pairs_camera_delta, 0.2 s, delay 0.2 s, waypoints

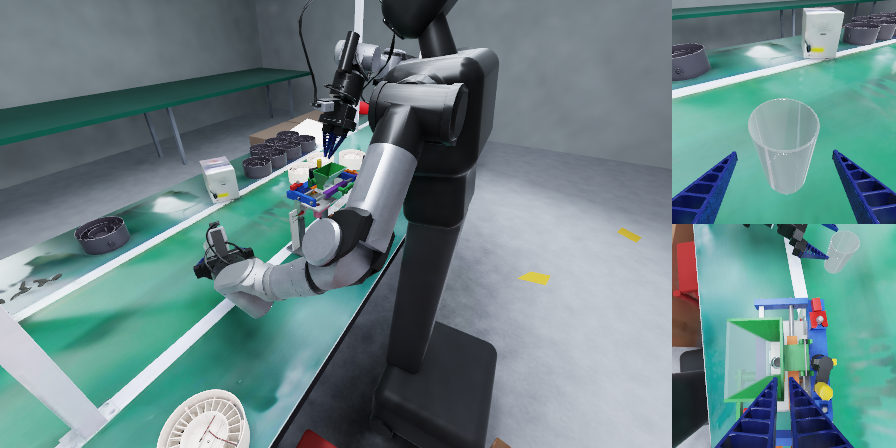R -26 -207 895, -32 94 13, -79 -34 51, 13. L -338 87 872, -51 -24 83, 85 -30 44, 90. Camera 644, 0 -83 -56

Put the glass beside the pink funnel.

R: position x=-1 y=-1 z=-1 rotation rx=+0.0 ry=-0.3 rz=-0.3 grip=-1 | L: position x=-9 y=-4 z=+14 rotation rx=-0.1 ry=-0.1 rz=+0.0 grip=-1
